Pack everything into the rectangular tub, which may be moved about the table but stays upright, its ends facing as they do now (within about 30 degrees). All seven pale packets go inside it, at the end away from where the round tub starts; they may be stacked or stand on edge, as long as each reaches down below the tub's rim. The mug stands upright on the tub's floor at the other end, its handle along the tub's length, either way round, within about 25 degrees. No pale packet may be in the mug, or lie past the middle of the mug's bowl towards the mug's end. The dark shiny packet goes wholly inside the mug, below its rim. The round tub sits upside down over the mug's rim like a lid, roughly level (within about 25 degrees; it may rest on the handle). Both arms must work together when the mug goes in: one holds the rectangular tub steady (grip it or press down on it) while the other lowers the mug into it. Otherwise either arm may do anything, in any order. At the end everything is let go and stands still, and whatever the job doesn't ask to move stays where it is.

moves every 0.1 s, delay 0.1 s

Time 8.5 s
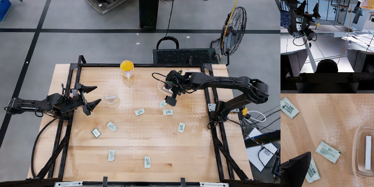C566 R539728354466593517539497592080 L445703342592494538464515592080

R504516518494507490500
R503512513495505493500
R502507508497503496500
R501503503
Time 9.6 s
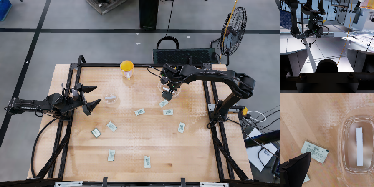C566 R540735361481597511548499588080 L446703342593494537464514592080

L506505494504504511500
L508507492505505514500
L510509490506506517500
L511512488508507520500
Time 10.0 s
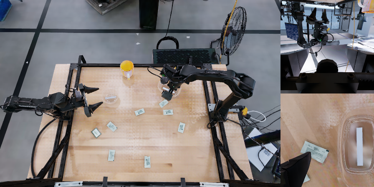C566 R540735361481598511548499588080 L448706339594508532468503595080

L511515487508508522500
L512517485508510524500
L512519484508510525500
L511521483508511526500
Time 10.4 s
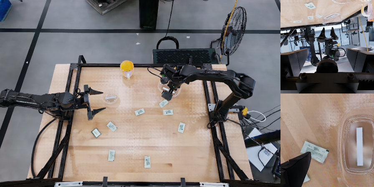C566 R540735361481598511548499588080 L452712333591534523482484597080

L510524483508513527500
L510525482508514528500
L508527481507514528500
L506529482506514528500
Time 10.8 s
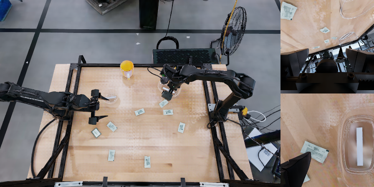C566 R540735361481598511548499588080 L455722326574566513509471595080

L504529482504514527500
L503529482504514527500
L501528483503513526500
L499527484502513525500
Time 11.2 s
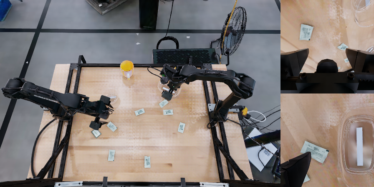C566 R540735361481598511548499588080 L456734319546588506537475589080

L497526485501512523500
L496525486501511521500
L495522488500510519500
L495519489500508517500
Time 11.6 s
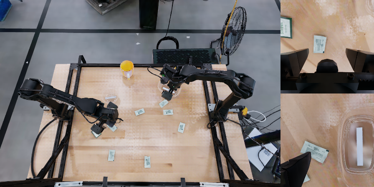C566 R540735361481598511548499588080 L455744314517598502557488581080

L496517491499507515500
L496514493499506512500
L497509495499504508500
L498505497500502505500
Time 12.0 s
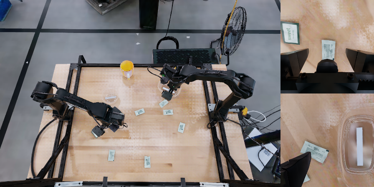C566 R540735361481598511548499588080 L453750311498600500565501576080

L500502499
hold
hold
hold
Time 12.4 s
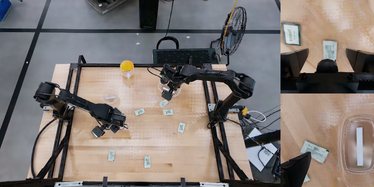C566 R540735361481598511548499588080 L452750310495600500566503575080

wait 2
L504504499500500499476
L508508497500500499476
L508506497500500499484
R500506501500499500460 L505504499
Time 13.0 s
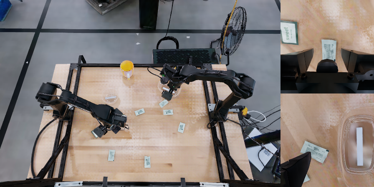C566 R540735361481598511548499588080 L454752310496600500566503575057

R500512501501499500460 L501503500
R500515500501499501467 L501504500
R500510501500500501486 L501503500
R499509501500500500495 L500502500
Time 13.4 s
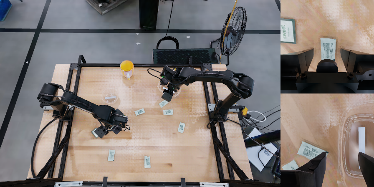C566 R540739361480597511547499588037 L455754309496600500566502575056

R500510500 L500502500
R500510500500499500500 L500503500
R500509500 L500503500
R500506499
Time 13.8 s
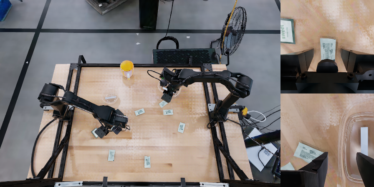C566 R541743362480597511547499588035 L455755309496600500566502575056

R500506499 L500502500
R500506500 L499503501
R500506500 L499503501
R500502500500500500465 L500502501500500499471
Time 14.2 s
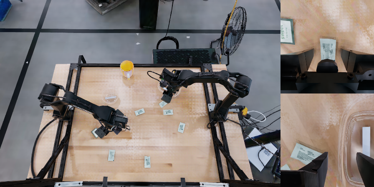C566 R541745362480597511546499589035 L455755309496600500566502575056

R500500500500500501465 L499502500500500500472
R500500500500500500479 L498502500500500501482
R500500500500500500493
R499500500500500500493
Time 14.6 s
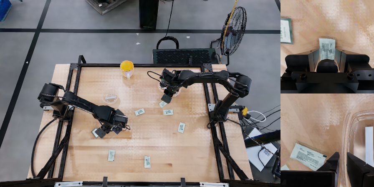C566 R541746362480597511546499589008 L456755309498600501566501575031

R500500500500500500493
R500494500 L499495500500500500506
R500488500 L499489500
R500484500 L499486499
R500485500 L500484500
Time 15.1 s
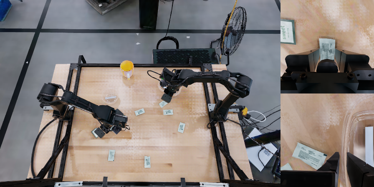C566 R541743362480597511546499589008 L455753309496600501566502575031

R500491500 L501490500
R499497500 L501496500
hold
hold
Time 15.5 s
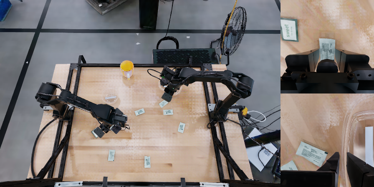C566 R540740361480597511546499589008 L455750309497600500566502575031

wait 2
R496498501500499500493
R486497503500496500493
R472495504500493500493
R460495504500490500493
R453496504500488500493
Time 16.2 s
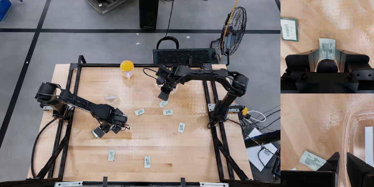C566 R533739363480597510541499591008 L455750309497600500566502575031

R451498503500487500493
R453501501500488500493
R458503500500489501493
R467504499500491500493
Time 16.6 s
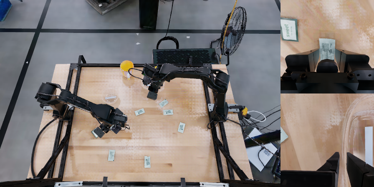C566 R514739364478597506525499597008 L455750309497600500566502575031

R480503499500495500493
R493501499
hold
hold
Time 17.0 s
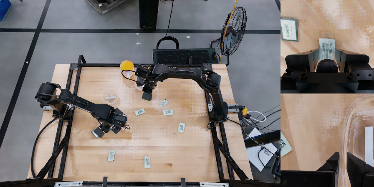C566 R507740363478597505518499598008 L455750309497600500566502575031

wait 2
R499506500
R499511500501500501493
R500511499
R500509499
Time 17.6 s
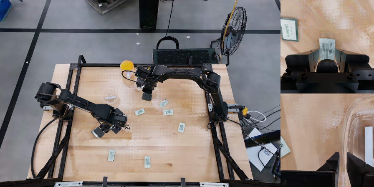C566 R506743363477597505518499598008 L455750309497600500566502575031

R499507499
R500506500500500500519
R500503500500500500519
R500500500500500500515
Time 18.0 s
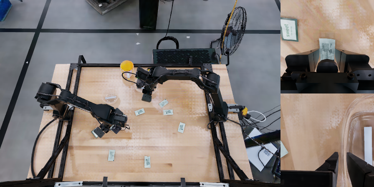C566 R506745363477597505518499598017 L455750309497600500566502575031

hold
hold
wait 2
R501494500
R501488500
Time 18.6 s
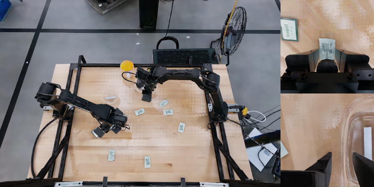C566 R506745363477597505518499598025 L455750309497600500566502575031

R501485500
R500490500
R500490500500500500531
R500487500500500500531
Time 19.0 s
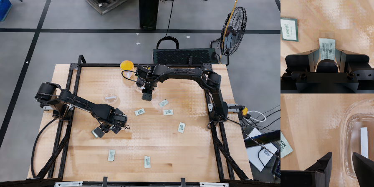C566 R506740363477597505518499598030 L455750309497600500566502575031

R500485500500500500520
R501490500
R500496500
hold
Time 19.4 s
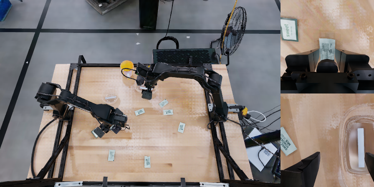C566 R506736363477597505518499598056 L455750309497600500566502575031

hold
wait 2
R502501494500497499500
R507502478501490498500
R516505457502480495500
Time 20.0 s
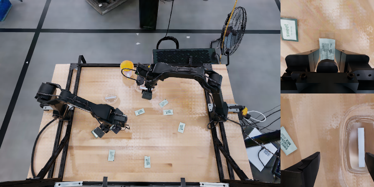C566 R507736361477597505516499599056 L455750309497600500566502575031

R525508440504470493500
R536510430505463493500
R549512427505459492500
R559515430505456492500
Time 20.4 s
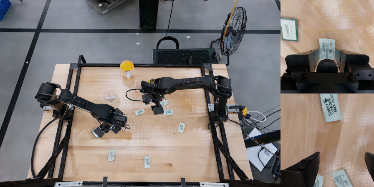C566 R519739337485599501472495596056 L455750309497600500566502575031

R566518439505455491500
R568518451505457492500
R566518464504461493500
R558517475503466494500
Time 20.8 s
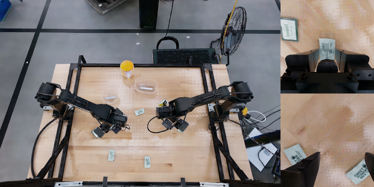C566 R545745313496600500422497562056 L455750309497600500566502575031

R544514485503474495500
R526508492502484498500
R510502498500494500500
R502500500
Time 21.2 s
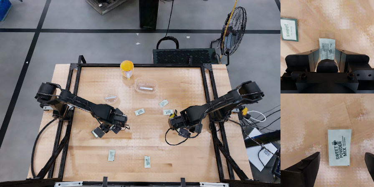C566 R560749308501600503406500535056 L455750309497600500566502575031

hold
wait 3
L501500501
L505499501499502500500
L513496503499505499500
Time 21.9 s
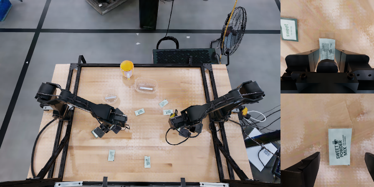C566 R560749308501600503406500535056 L456750309497600500566502575031

L519495506499507498500
L524494509498508497500
L528493512498510496500
L533491515498512496500
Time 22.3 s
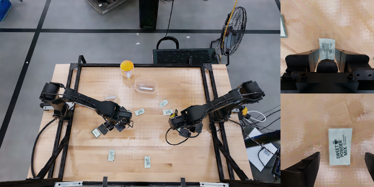C566 R560749308501600502406500535056 L463748312500600498573502568031

L535491518499513495500
L537490522499514494500
L538490527499515494500
L539489531500516493500
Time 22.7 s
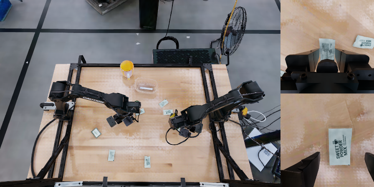C566 R560749308501600502406500535056 L478745320506600494584498553031

L538489535501517492500
L537489538502517492500
L535489541503517492500
L531491543504516492500
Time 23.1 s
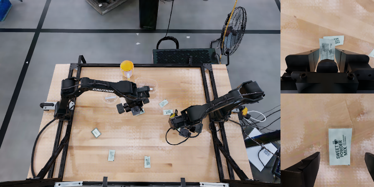C566 R560749308501600502406500535056 L493741334515599492594488532031

L528490544504516491500
L525491544505516492500
L521492543506515493500
L517493542506513493500
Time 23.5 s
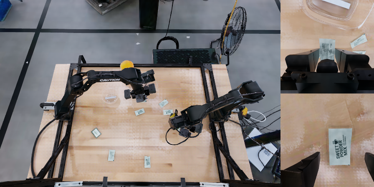C566 R560749308501600502406500535056 L504738352525597492597476511031

L513494540506512494500
L510494535506511495500
L508495530505509495500
L506496524504507496500
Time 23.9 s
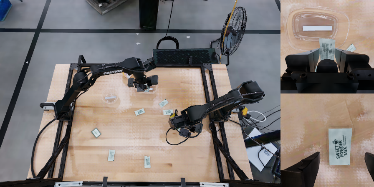C566 R560749308501600502406500535056 L510736367532595494594468493031

L504497518503505497500
L502499511502503498500
L501500504
hold
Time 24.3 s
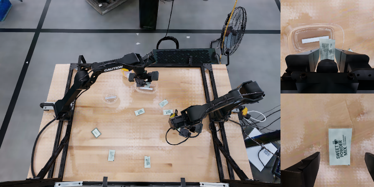C566 R560749308501600502406500535056 L511736373535594495593465486031

hold
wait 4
L502506500
L504511500
L504515500
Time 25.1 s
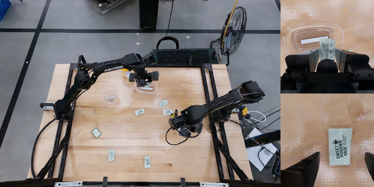C566 R560749308501600502406500535056 L512737373535593495592464486031

L503511500
R500505500 L503510500
R501510499 L503513500
R502512499500499500500 L504515499500501499500
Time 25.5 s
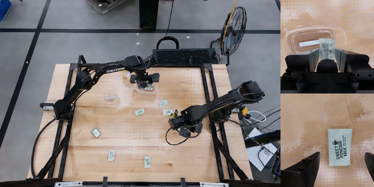C566 R560750308500600502406499535056 L513741373535593495592464486031

R501508499 L503510500
R501506500 L504510500
R500505500 L504512500
R500504500 L504513500
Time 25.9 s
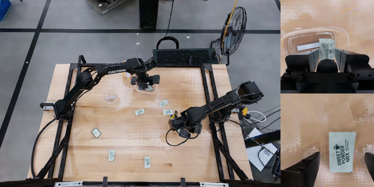C566 R560753308500600502406499534056 L514746373536593495592464485031

R501505500 L504511500
R501506500 L503511499
R501504500501500499472 L502506500500500500514
R500501500501500499472 L500502500500500500508
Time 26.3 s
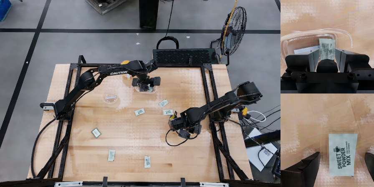C566 R560755307500600502406499534051 L516751372536593494592464485032

R500501500500500500482
R500501500500500500495
R501501501500500500495
R500500501500500500495
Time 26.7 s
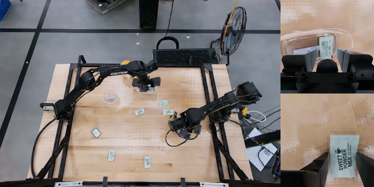C566 R560755307500600502406499534033 L516751372536593494592464485039

R500500500500500500505 L498494500
L497489500
L496486501
L496487501
L497488501
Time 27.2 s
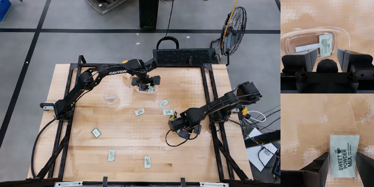C566 R560755307500600503406499533033 L515747373536593495592464485039

L497489500
L497490500
L498492500
L498492501
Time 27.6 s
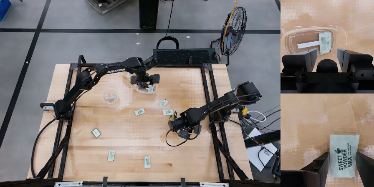C566 R560755307500600503406499533033 L514743373536593495592464486039

L498492500
L498495501
R500494500 L498492500500500500516
R501488500 L497489500500500500516
